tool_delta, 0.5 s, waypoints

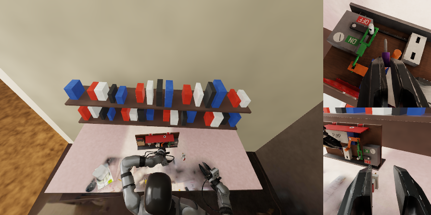R 292 837 292, -49 4 87, 87 1 49, 23. L 45 899 423, 24 70 68, -91 40 -9, 8. Camera 1021, 2 72 70, 100 -3 0

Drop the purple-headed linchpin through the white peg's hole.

R500500500500500500501 L496491501499497508492
